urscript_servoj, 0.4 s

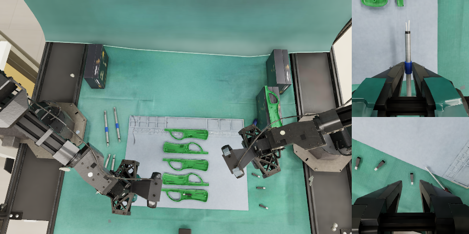R joints 15 -7 41 0 56 -12, -68 -201 85, 0 2 -100, 89 45 1, 24. L joints -34 6 33 8 43 -35, -187 164 53, -1 -17 -98, -100 8 -1, 9. Camera -236 27 890, 33 2 -94, 5 -100 0
servoj([0.2620, -0.1300, 0.7119, 0.0022, 0.9729, -0.2114]) # right
rq_move(162) # right
servoj([-0.5976, 0.0961, 0.5767, 0.1313, 0.7504, -0.6163]) # left
rq_move(221) # left

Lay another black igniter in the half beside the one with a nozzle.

servoj([0.2216, -0.1515, 0.8576, 0.0070, 0.8629, -0.2960]) # right
rq_move(159) # right
servoj([-0.5859, 0.2087, 0.4759, 0.1572, 0.7271, -0.6998]) # left
rq_move(255) # left
